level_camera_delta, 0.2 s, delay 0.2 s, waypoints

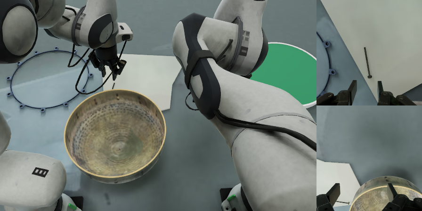R 121 656 519, -18 98 6, -6 5 -100, 83. L -178 796 695, -5 100 -2, 95 4 -32, 40. Camera 923, 1 82 57, 100 -1 0

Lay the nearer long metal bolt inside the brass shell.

R530501531493496500503 L493527511503482495501
